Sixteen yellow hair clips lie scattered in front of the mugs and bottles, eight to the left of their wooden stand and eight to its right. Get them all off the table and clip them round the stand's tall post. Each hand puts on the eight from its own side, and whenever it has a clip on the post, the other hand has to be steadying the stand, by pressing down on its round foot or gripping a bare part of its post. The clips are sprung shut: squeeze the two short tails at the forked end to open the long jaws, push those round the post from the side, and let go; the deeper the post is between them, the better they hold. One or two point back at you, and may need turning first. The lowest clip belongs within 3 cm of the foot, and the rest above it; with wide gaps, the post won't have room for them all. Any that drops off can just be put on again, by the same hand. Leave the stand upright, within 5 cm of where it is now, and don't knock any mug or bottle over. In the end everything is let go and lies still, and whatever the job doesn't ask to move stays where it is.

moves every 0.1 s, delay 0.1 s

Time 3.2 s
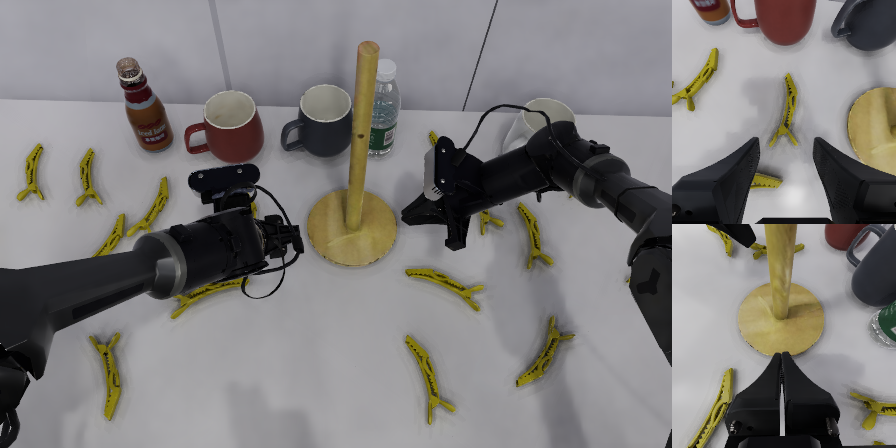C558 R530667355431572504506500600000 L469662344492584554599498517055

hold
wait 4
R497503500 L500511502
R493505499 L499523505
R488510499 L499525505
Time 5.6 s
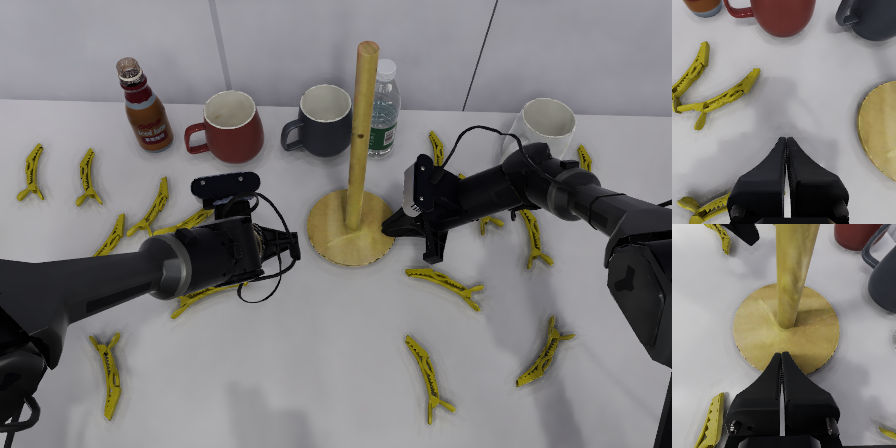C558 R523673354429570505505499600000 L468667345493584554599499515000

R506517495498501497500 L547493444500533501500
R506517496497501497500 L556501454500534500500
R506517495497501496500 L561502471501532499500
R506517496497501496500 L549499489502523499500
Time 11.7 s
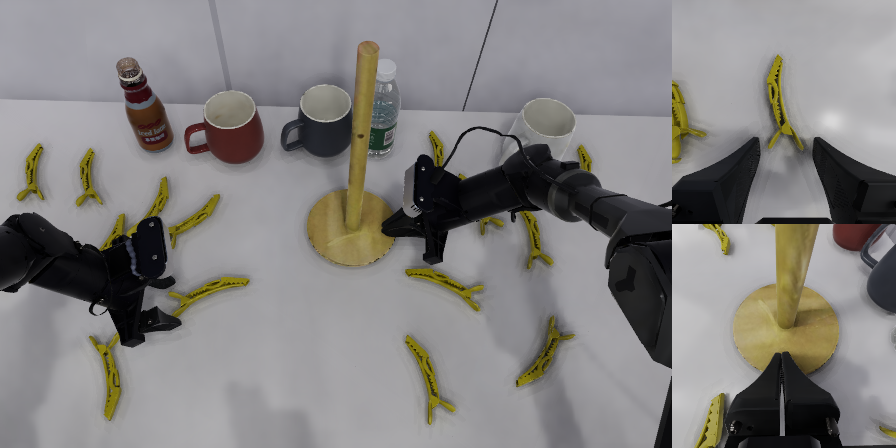C558 R523673354429570505506498600000 L447670326545588513527500404055

R505517495497500497500 L503501503
R506517495497500497500 L503501503
R506517495497500497500 L502501502
R506517495498500496500
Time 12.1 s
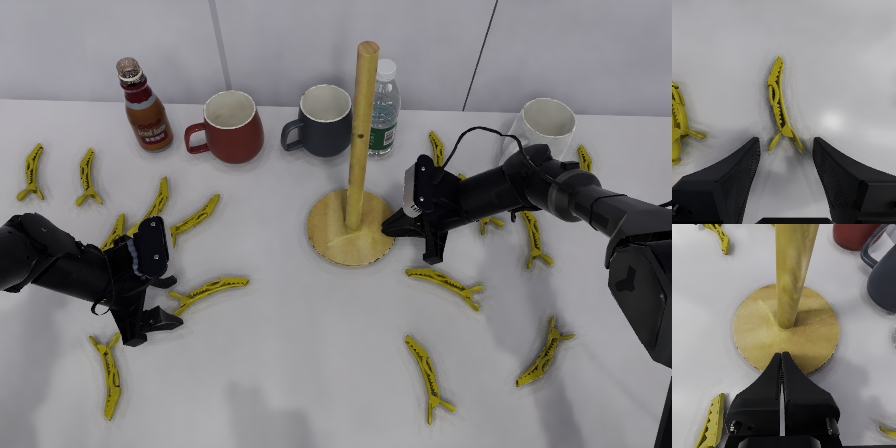C558 R523673354429570505506498600000 L447670326546588513528500404055

R505517495498500496500
R505517495497500497500
R506517496497501497500
R506517496497501497500
R506517495497500497500
R506517495498500496500 L500500500500501499460
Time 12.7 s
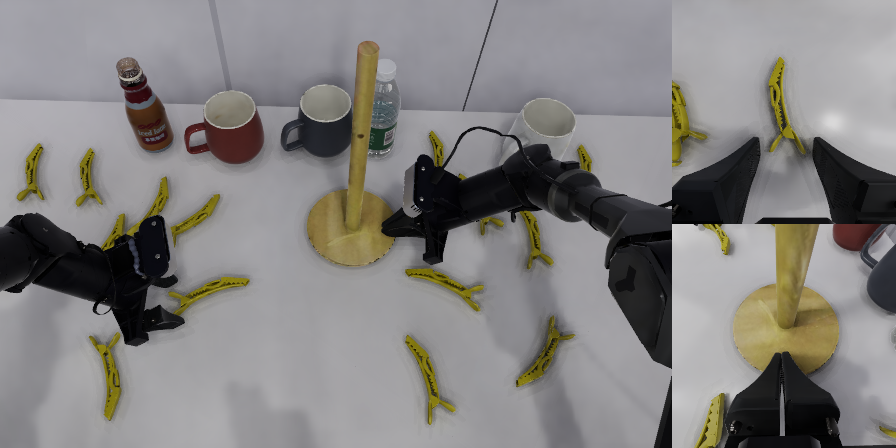C558 R523673354429570505506498600000 L447670327546588514528500404055

R506517495498500497500 L500500500500501499460
R506517495497500497500 L500492500500500500460
R506517495497500497500 L500484500499498500477
R505517495497500497500 L510478500499494500477
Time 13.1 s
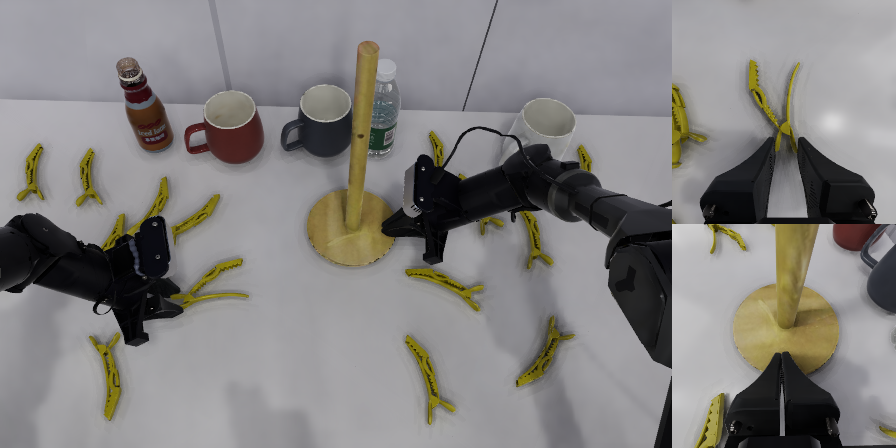C558 R523673354429570505506498600000 L448670326546588513528500404023

R505517495498500496500 L520473502500490499477
R506517496498501496500 L537478505501482499490
R506517496497501497500 L547484507501476500490
R506517495497500497500 L547490510502473501490
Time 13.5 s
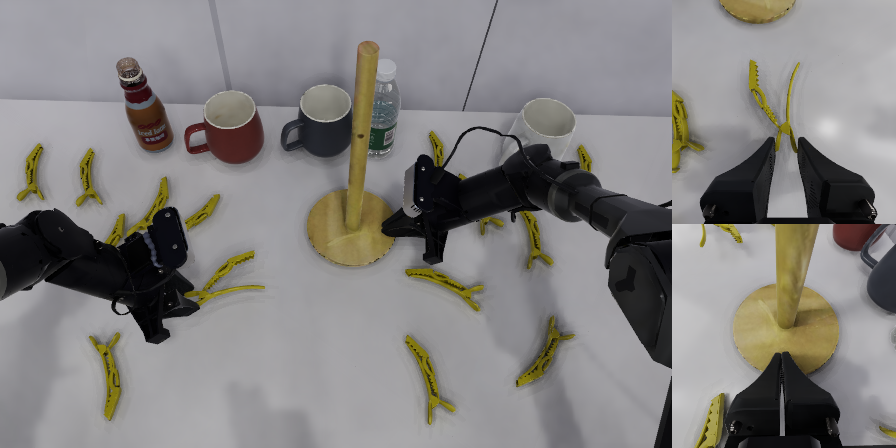C558 R523673354429570505506498600000 L456664325545588516539497408023

R506517495497500497500 L542494508502473500490
R506517495497500497500 L535495508502476500490
R506517496498500496500 L532495508503478499490
R505517496498501496500 L530496509503480499490
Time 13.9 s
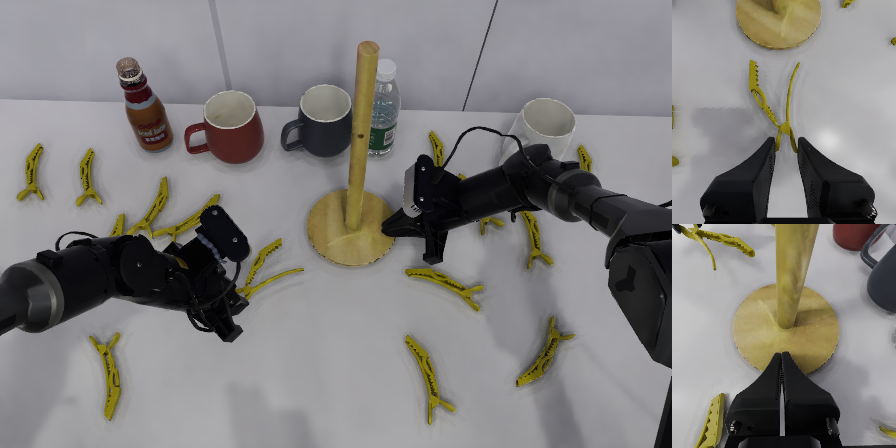C558 R523673354429570505506498600000 L470664325537589527563498422023

R506517495497501497500 L531496511503482498490
R506517496497500497500 L532495512503483498490
R506517496498500496500 L533494511503483498490
R506517495497500497500 L536494511503482498490
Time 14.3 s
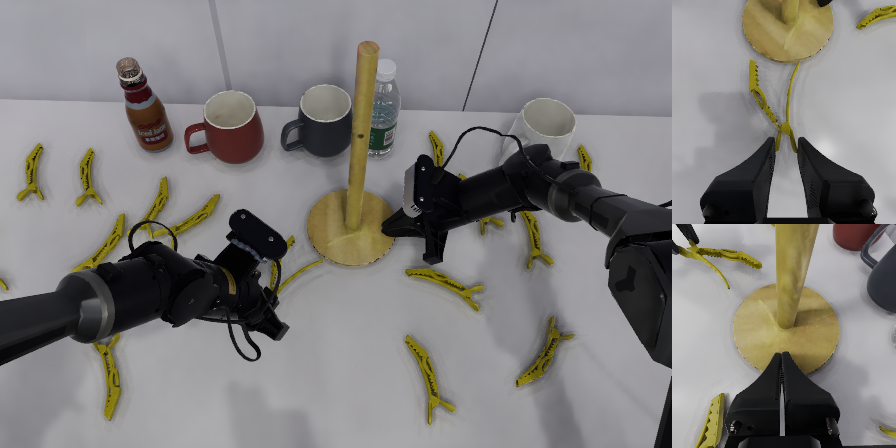C558 R523673354429570505506498600000 L479665325530589534577498436023

R506517496497501497500 L538494510503481498490
R506517495497500497500 L539495509502481499490
R506517495497500497500 L538496508502481499490
R506517495498500497500 L531495508503485499490
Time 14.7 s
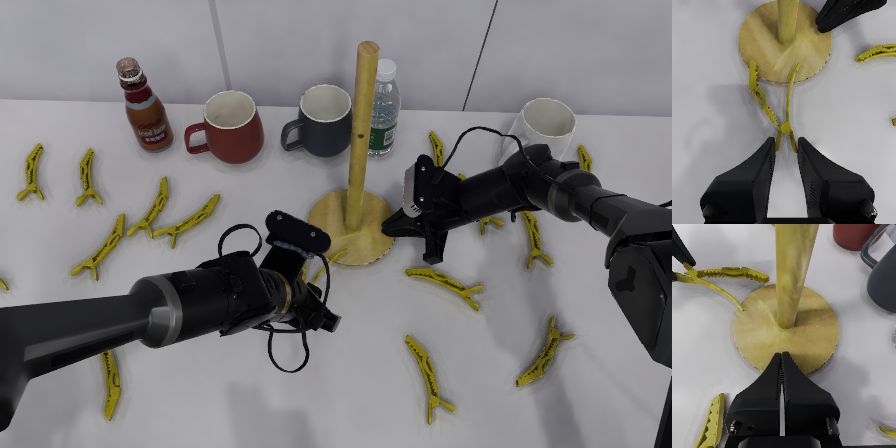C558 R523673354429570505506498600000 L491665325523589540588498453023

R505517495498500496500 L524495507503489499490
R505517495497500496500 L513494507503494499490
R506517496497501497500 L507493506502497500490
R506517495498500497500 L504493506
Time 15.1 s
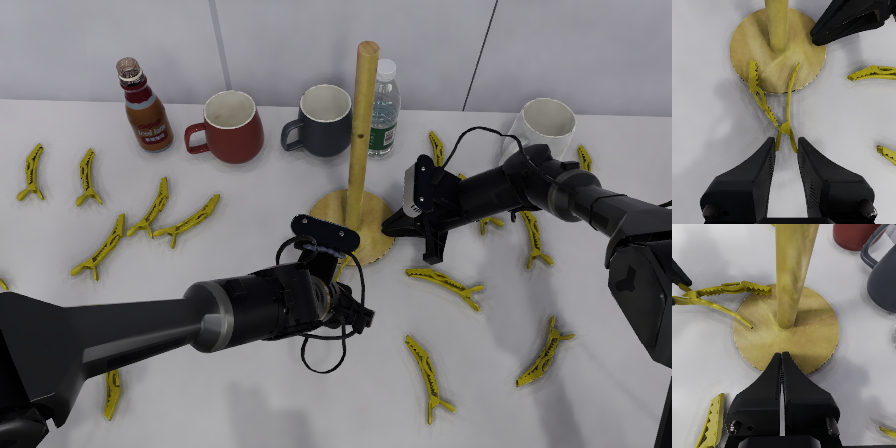C558 R523673354429570505506498600000 L497666325518588543593499464023

R506517495498500497500 L503493506
R506517495497500496500 L503493505
R506517495497500496500 L503493504
R506517496497501497500 L503495504
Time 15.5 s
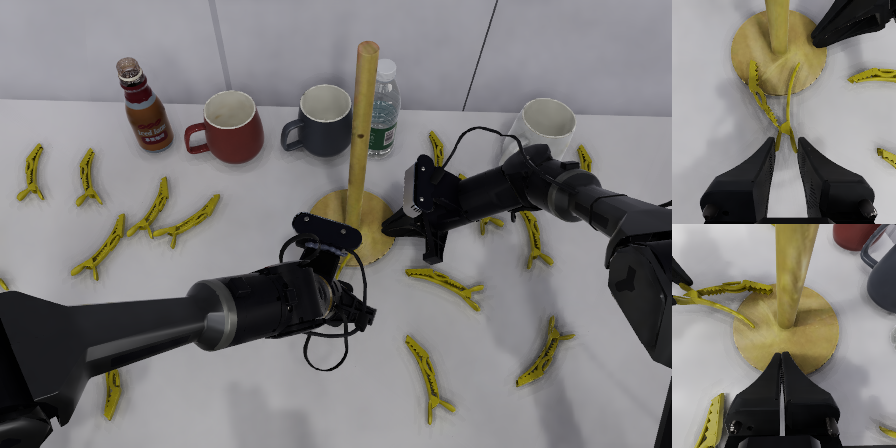C558 R523673354429570505506498600000 L498666326517588544593499464023

R506517496498500497500 L502496503
R506517495498500497500 L501497502
R506517495497500497500
R506517495497500496500
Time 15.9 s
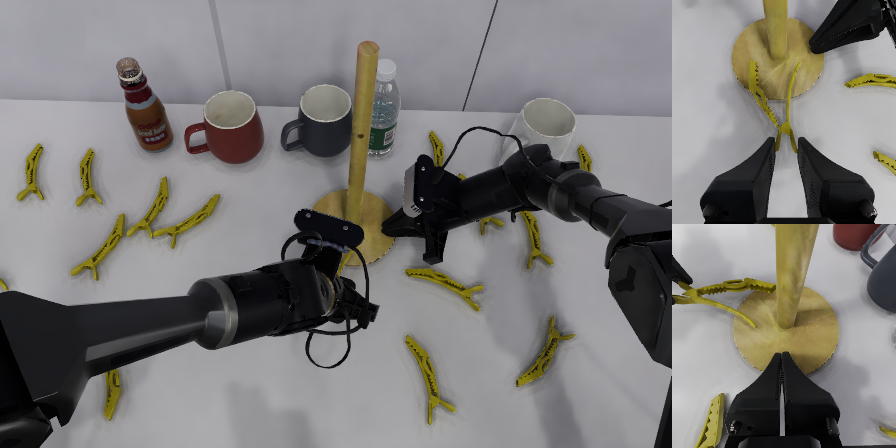C558 R523673354429570505506498600000 L498665327518588545593499464023

R505517495497500497500
R506517496498500497500
R506517496498500497500 L501500506
R506517495497500497500 L503501513
R505517495497500497500 L506502523
R505517495497500497500 L507504529
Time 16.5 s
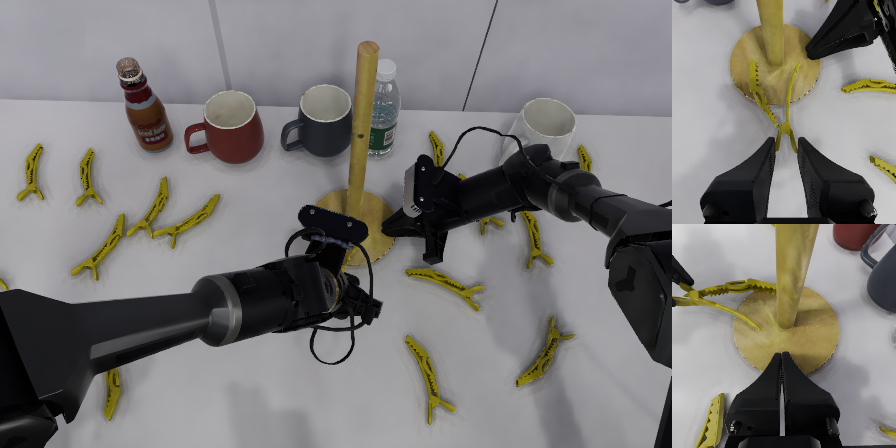C558 R523673354429570505506498600000 L500664329519587546593499464023

R506517495498500496500 L507505531
R506517496498501496500 L507505529
R506517495497501497500 L506505525
R506517495497501497500 L504504521499499500490
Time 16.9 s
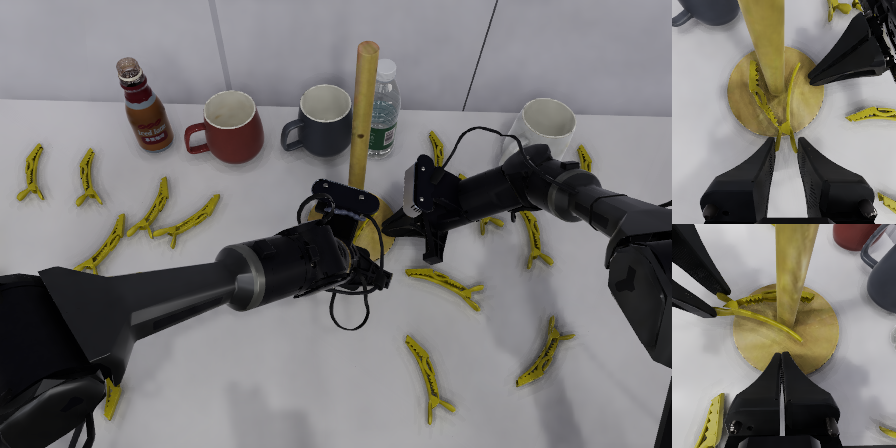C558 R523673354429570505506498600000 L504665339518587546593500464023

R506517495497500497500 L502504514
R506517496497500497500 L501503510
R506517495497500497500 L500503506
R506517495497501496500 L499502503
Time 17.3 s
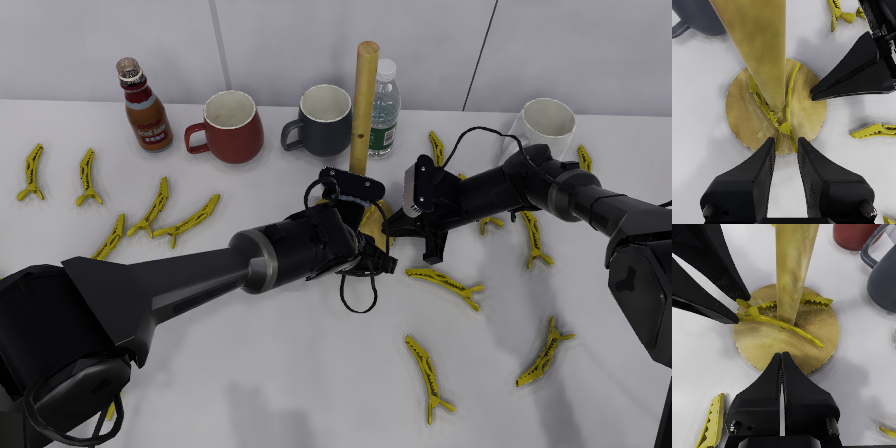C558 R523673354429570505506498600000 L505665343518587546593500464023

R506517496498501496500 L499502502
R505516495498500497500 L500501502
R506516496498500497500 L500501502
R506516496498501497500 L500501502
R505516495497500497500 L499501501500500499515
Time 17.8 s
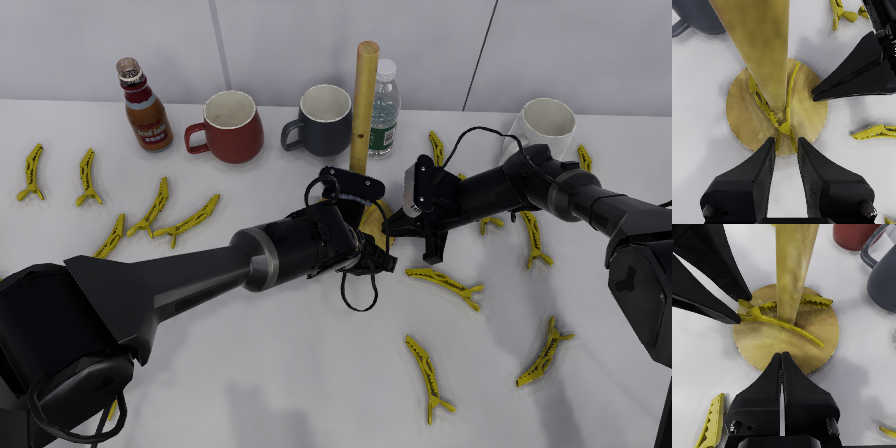C558 R523673354429570505506498600000 L505666344517587545594500465023

R505516495498500497500 L500501501500500499515
R505516496498500497500 L497500494500500499513
R505516495498500497500 L493500487
R505516495498500497500 L472500479
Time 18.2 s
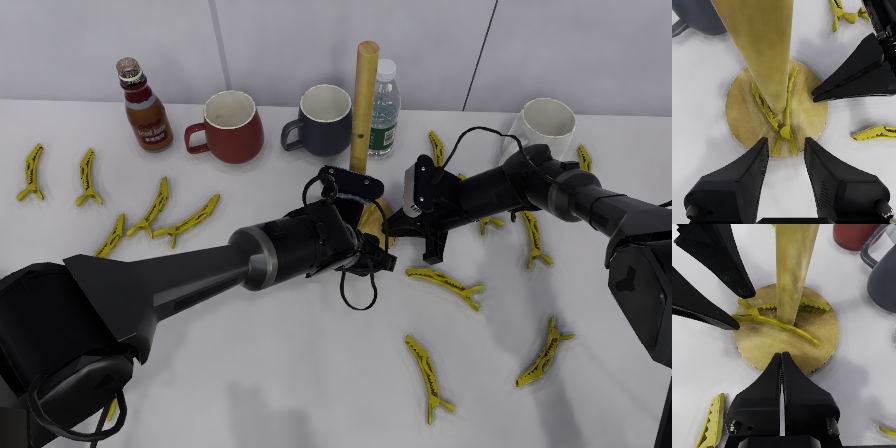C558 R523673354429570505506498600000 L505666343518587545593499465037

R506516495498500497500 L455498475500499500500
R506516496498500497500 L436496479501498500506
R505516496498500497500 L424496487501497500506
R505516495497500497500 L417497493501497501507
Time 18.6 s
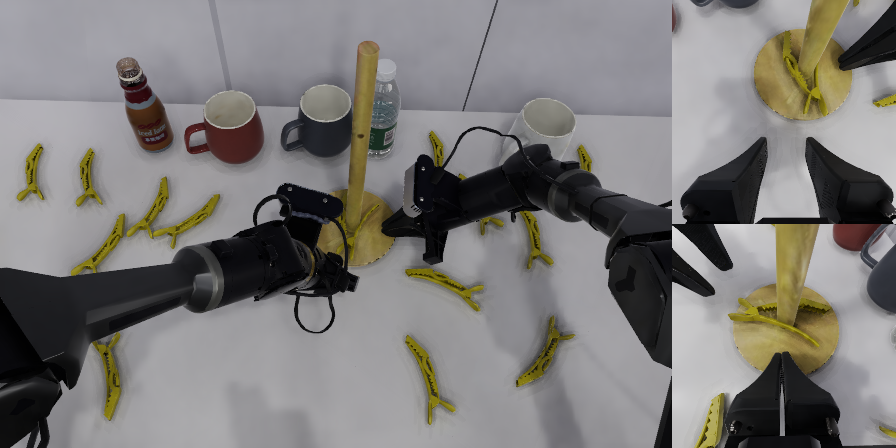C558 R523673354429570505506498600000 L489665336517588544594498466041

R505516495497500497500 L416497495501498501500
R505516495498500497500 L417498495501498500506
R505516495498500497500 L418498494501498500500
R505516495498500497500 L419499494501498501506
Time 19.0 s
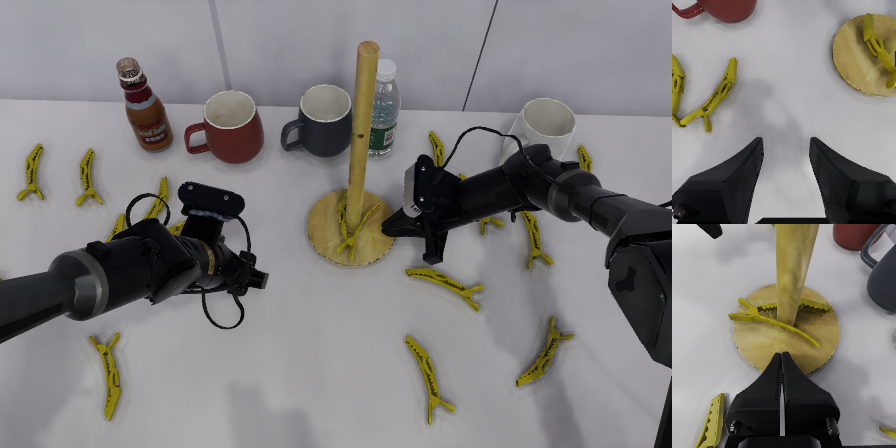C558 R523673354429570505506498600000 L461664336515588545595499470049

R505516495498500497500 L421498494501498501500
R505516495498500497500 L423498494500498501500
R505516496498500497500 L424498494500498501500
R505516496498500497500 L432499493
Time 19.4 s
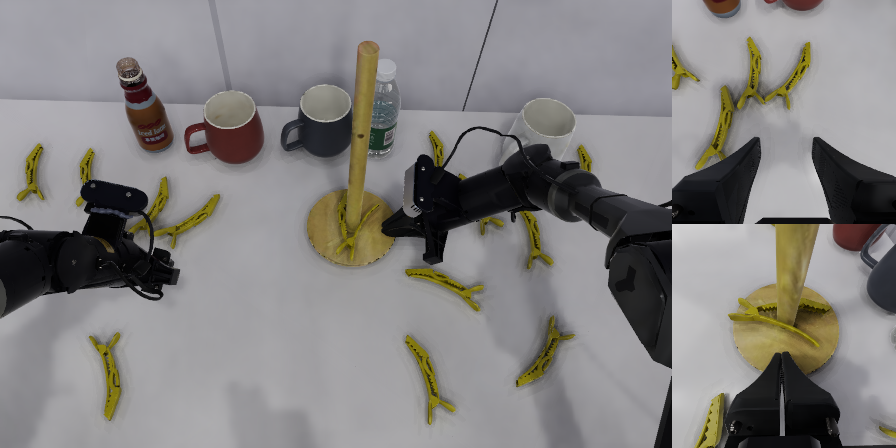C558 R523673354429570505506498600000 L434663336513587547597500475053

R505516495497500497500 L440501491499500500500
R506516495498500497500 L459501491
R505516496498500497500 L473501493
R505516495498500497500 L489501496
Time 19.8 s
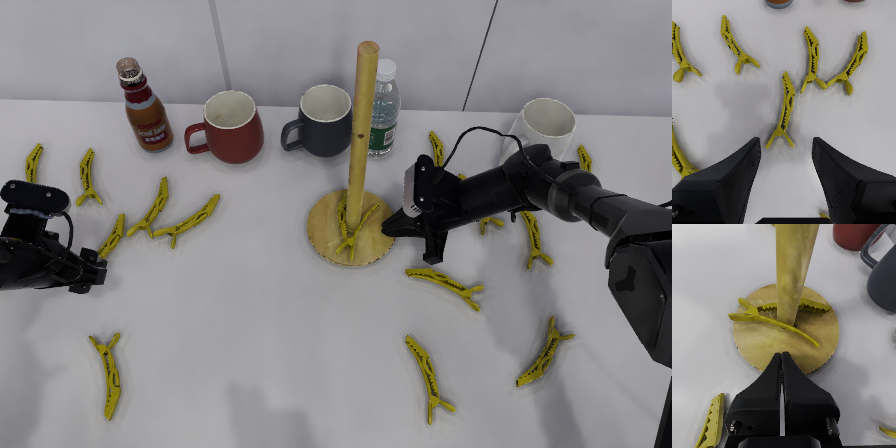C558 R523673354429570505506498600000 L414662335511587548597501476053

R505516495497500497500 L497502497
R505516495497500497500 L502502497
R505516496498500497500 L503502498
R505516495498500497500 L503502498
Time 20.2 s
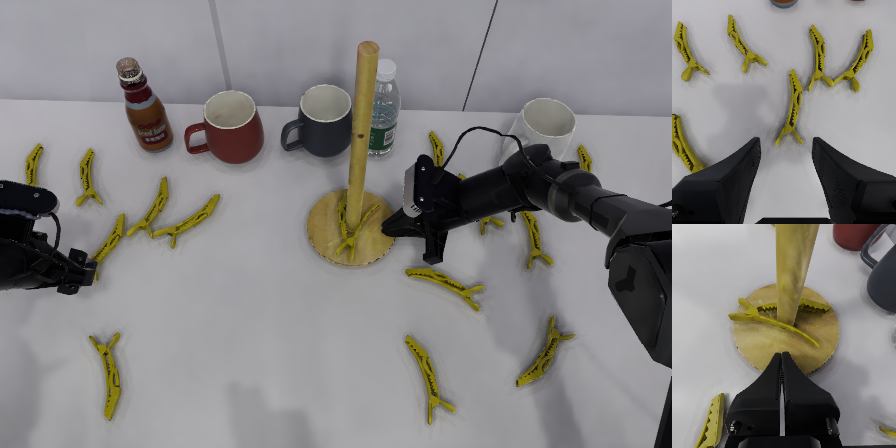C558 R523673354429570505506498600000 L412662335511587548597501475053

R505516495498500497500 L503502498
R505516496498500497500 L502502498
R506516496498500497500 L501501499
R506516496497500497500
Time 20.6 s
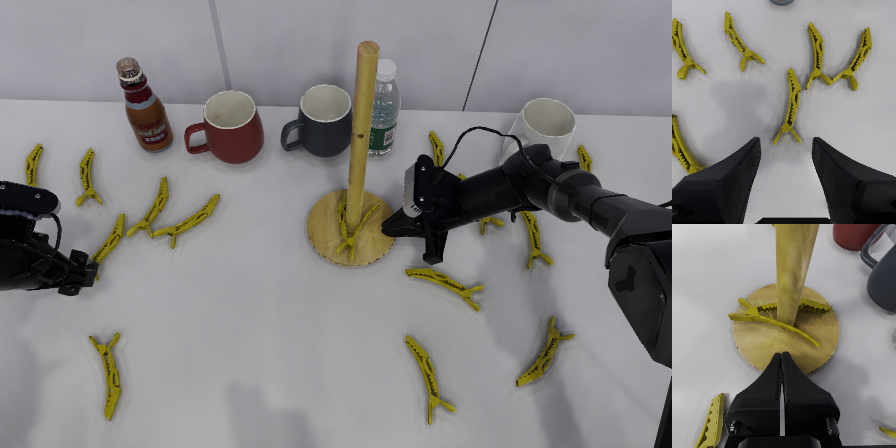C558 R523673354429570505506498600000 L412663335512587547597500475053

R505516495497500497500
R505516495498500497500
R505516495498500497500
R505516495497500497500
R505516495497500497500 L501511502500499500500
R505516495498500497500 L501522505500498500500
R505516495498500497500 L501524506
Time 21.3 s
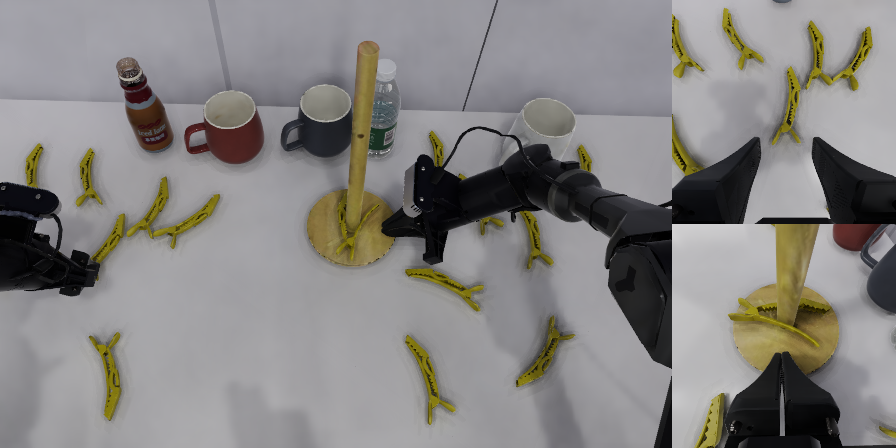C558 R523673354429570505506498600000 L412664335513588546597498476053

R505516495498500497500 L501522503
R505516495497500497500 L502514500
R505516496498500497500 L502508499
R505516495497500497500 L503504498
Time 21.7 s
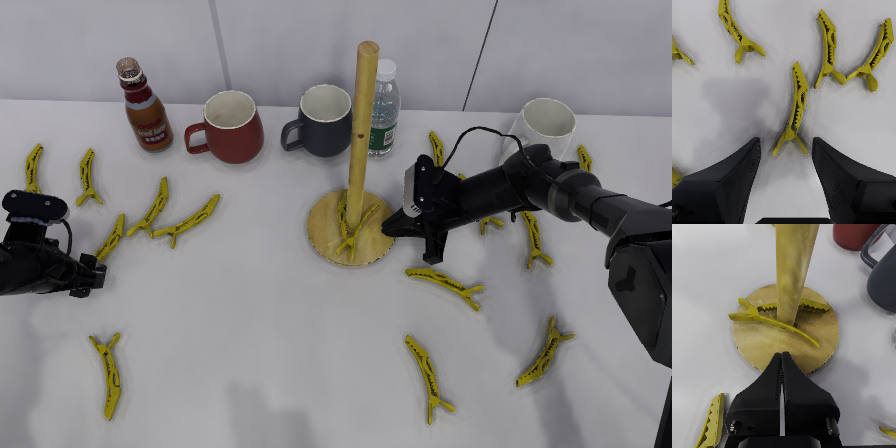C558 R523673354429570505506498600000 L412670337512587547597498477053

R505516495497500497500 L503503497
R505516495498500497500 L502503497
R505516495498500497500 L502503497
R505516495498500497500 L502502497
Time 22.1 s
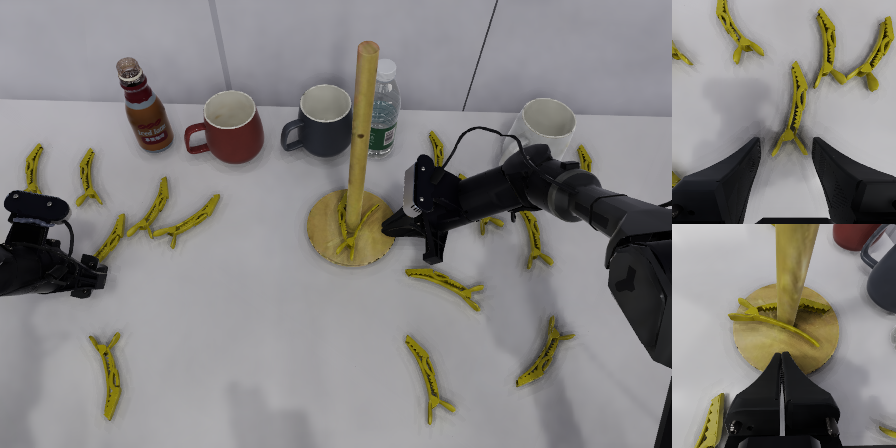C558 R523673354429570505506498600000 L412670337512587547597499477053

R505516496498500497500 L501502498
R505516496498500497500 L500500499500500500460
R506516495497500497500 L500499500500500500460
R506516496498500497500 L500492500500499500460
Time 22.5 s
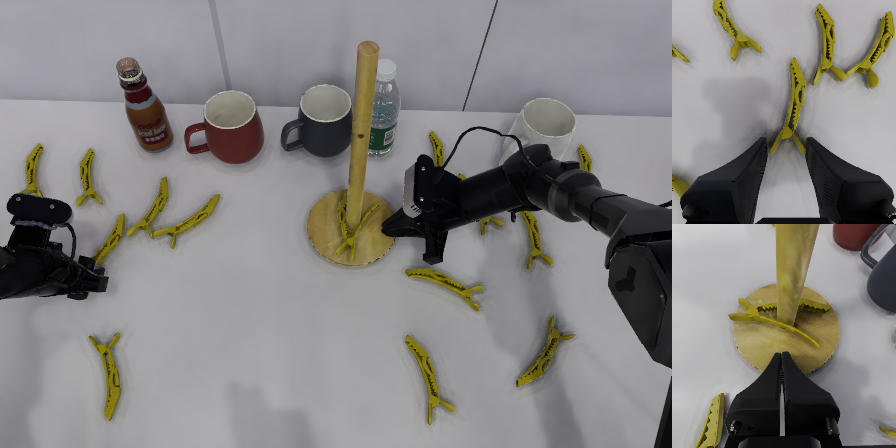C558 R523673354429570505506498600000 L412671336512588547597499477031

R505516495498500497500 L500484500501499500477
R505516495498500497500 L512474499501501500478
R505516495498500497500 L524466500500503500478
R505516495497500497500 L546466499500503499490
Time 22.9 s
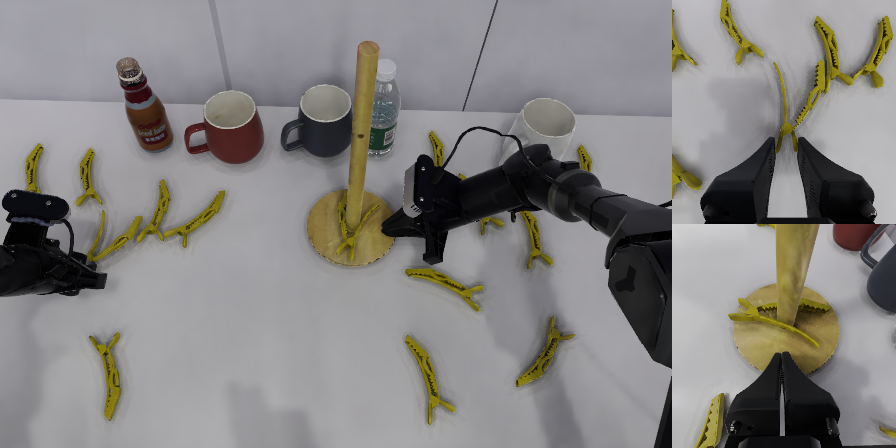C558 R523673354429570505506498600000 L414666336511587547598499478023

R505516495498500497500 L560470497500503500490
R505516495498500497500 L570477496500503500490
R505516495497500497500 L573481496501503500490
R505516496498500497500 L574486496501503500490
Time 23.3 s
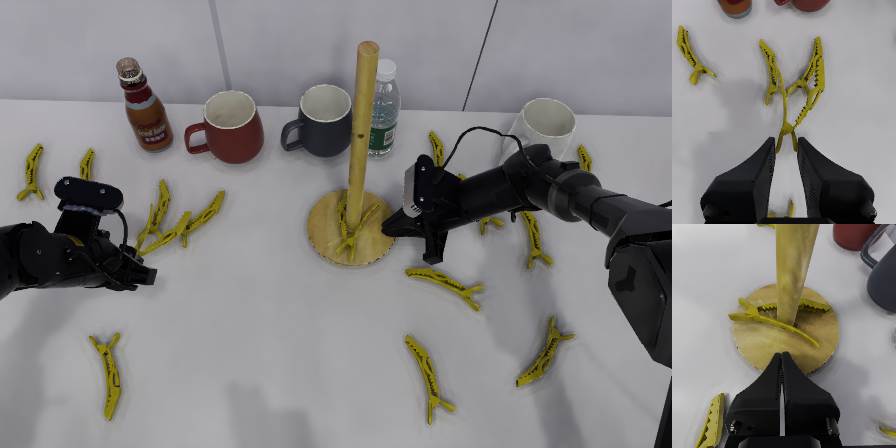C558 R523673354429570505506498600000 L435659334514588545596498472023

R505516495497500497500 L574489497501502500490
R505516495498500497500 L574494498501502500490
R505516495498500497500 L575499498501502500490
R505516495497500497500 L574503498501502500490
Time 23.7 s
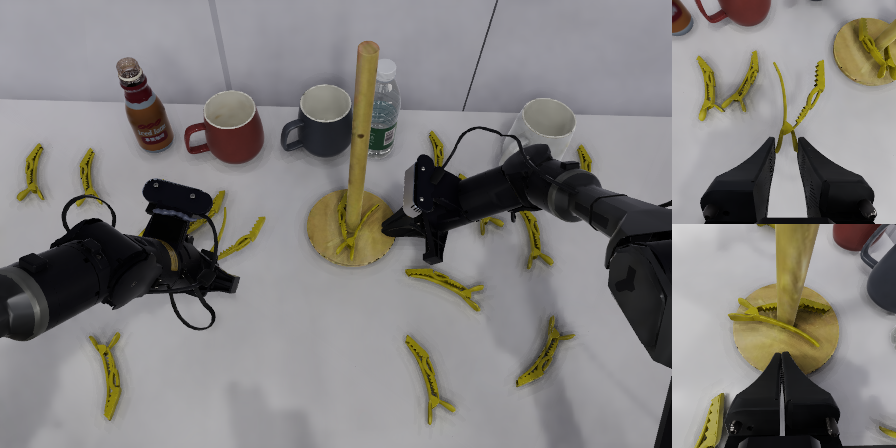C558 R523673354429570505506498600000 L457657331517588545595498468023

R505516496497500497500 L574504498501502500490
R505516495498500497500 L564504499
R505516495498500497500 L556504500501501500490
R505516495498500497500 L538502501
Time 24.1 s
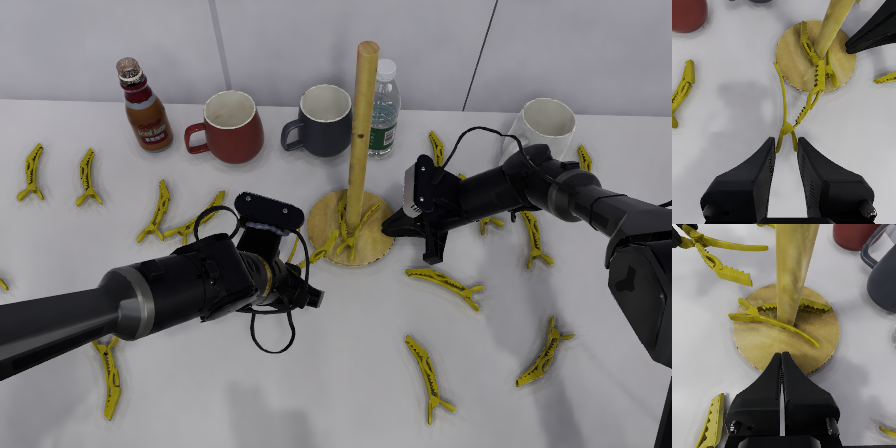C558 R523673354429570505506498600000 L485660328519588544593498464023

R505516495497500497500 L526500502
R506516496498500497500 L512498503
R506516496498501497500 L505497504
R505516495498500497500 L501496505
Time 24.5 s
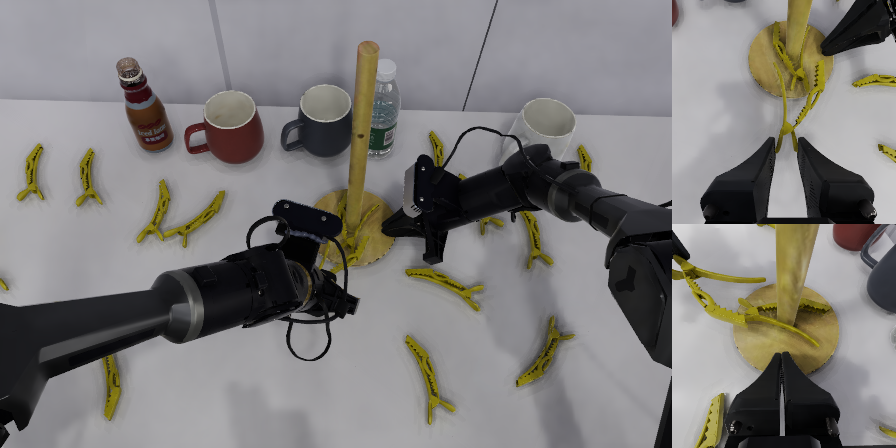C558 R523673354429570505506498600000 L493661327519588543593497464023

R505516495497500497500 L500496505
R505516496498500497500 L500495505
R505516495498500497500 L500496505
R505516495497500497500 L500496504
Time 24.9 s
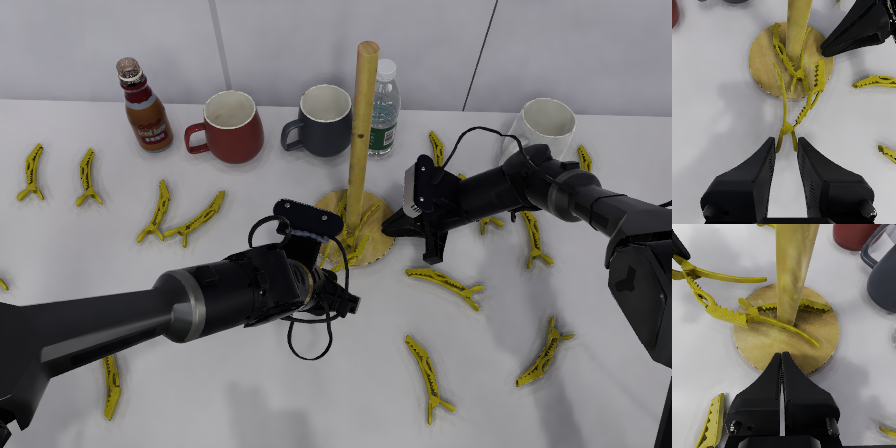C558 R523673354429570505506498600000 L493661328519588544593498464022

R505516495497500497500 L500498502
R505516496498500497500
R505516495498500497500
R505516495497500497500
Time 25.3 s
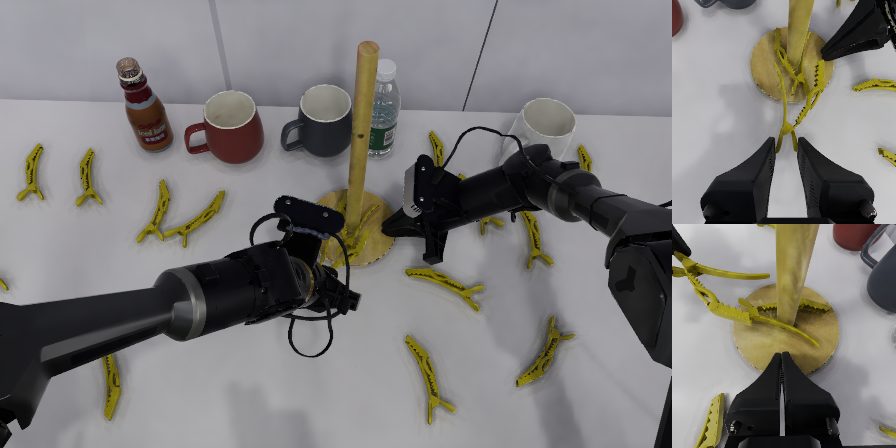C558 R523673354429570505506498600000 L493660328518588545593499464022

R505516495497500497500
R505516495498500497500
R505516495498500497500 L503501506
R505516496498500497500 L506501513
R505516496498500497500 L508502522
R506516495497500497500 L508502529
R505516495497500497500 L507503531
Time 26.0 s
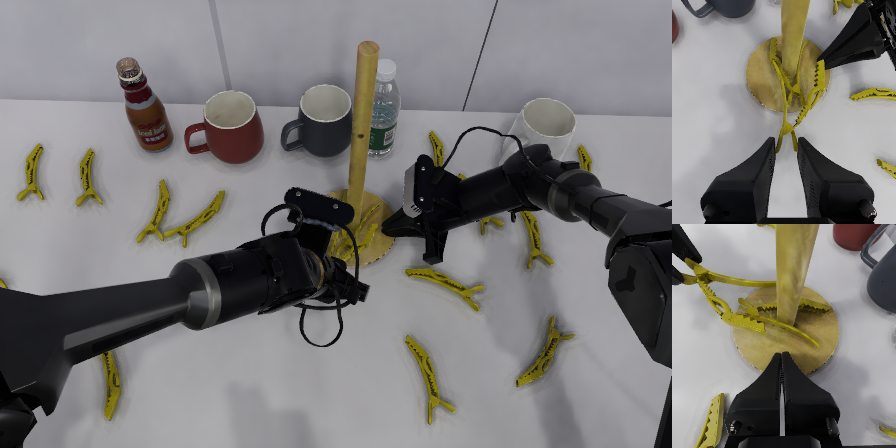C558 R523673354429570505506498600000 L496660333519587545593499464022

R505516495498500497500 L506503530500500500490
R505516495498500497500 L505503525
R505516495497500497500 L504502521
R505516496498500497500 L502502515
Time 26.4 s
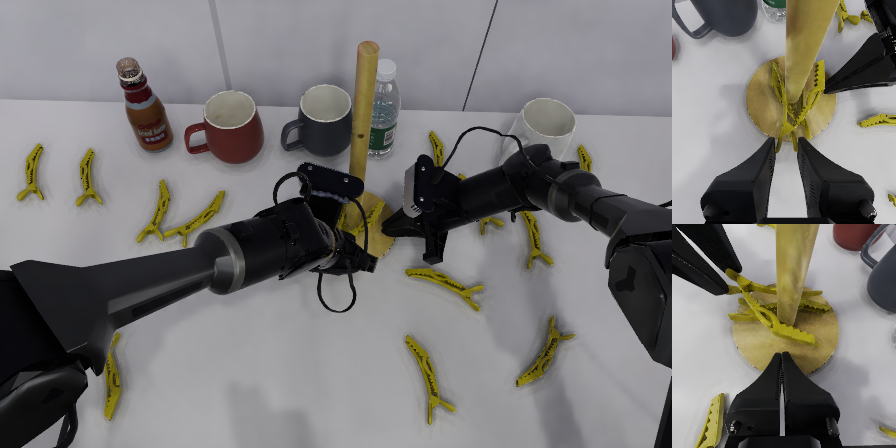C558 R523673354429570505506498600000 L499662342518587546593500464022

R505516495497500497500 L501501511
R505516495498500497500 L500500506
R505516495498500497500 L499500503
R506516495497500497500
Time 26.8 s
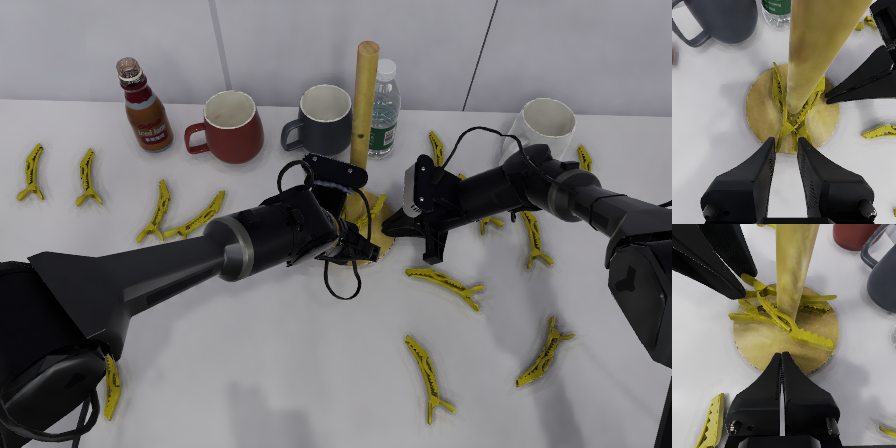C558 R523673354429570505506498600000 L500662346518587546593500464022

R505516496498500497500
R505516495498500497500
R505516495497500497500
R505516496497500497500 L499500500499499499516
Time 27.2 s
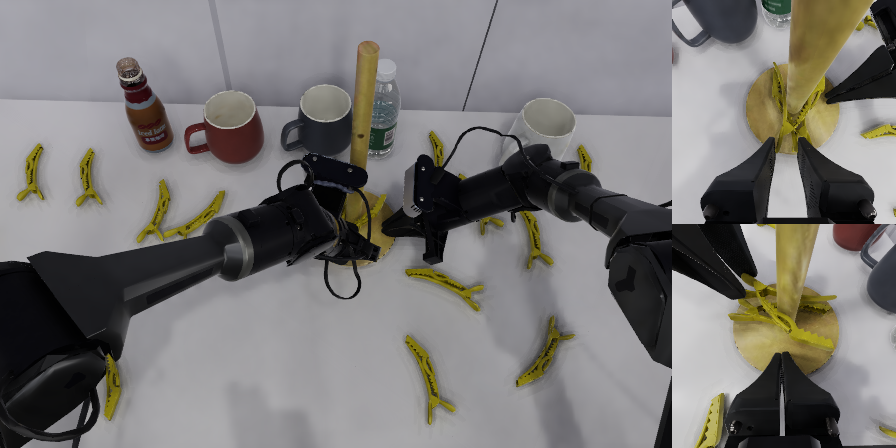C558 R523673354429570505506498600000 L500662346518587546593500464022

R505516495497500497500 L500499500500499499516
R505516495498500497500 L498499496500500500513
R505516495498500497500 L495499491
R505516495498500497500 L480499487500499500500
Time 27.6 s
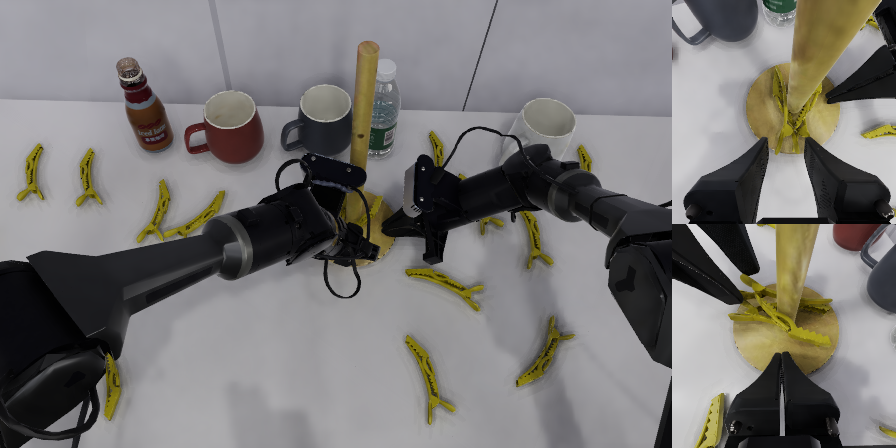C558 R523673354429570505506498600000 L500662346518587545593499464037

R505516495498500497500 L468498485500497500500
R505516496498500497500 L449498494502494500505
R506516496498500497500 L434498504503491500505
R506516496497501497500 L426499513503490500506
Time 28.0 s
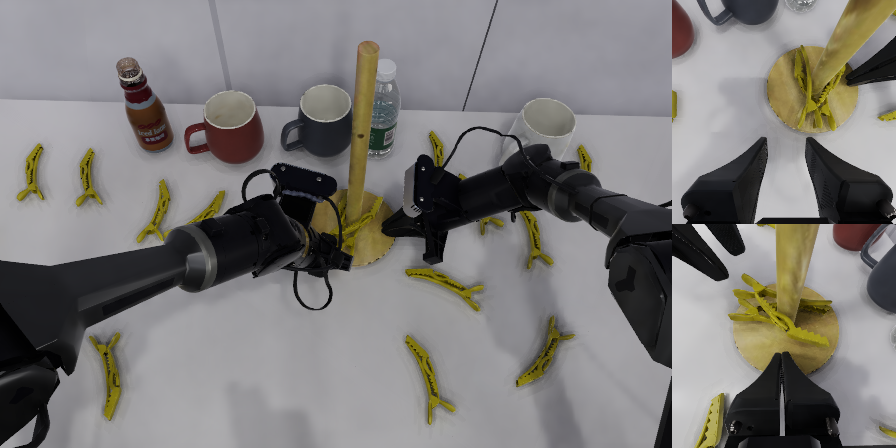C558 R523673354429570505506498600000 L488662342516588545595499468040

R505516495498500497500 L425500517503489500500
R505516495498500497500 L426500519503489500505
R505516495498500497500 L427500519503489500500
R505516495497500497500 L427500519503488500505
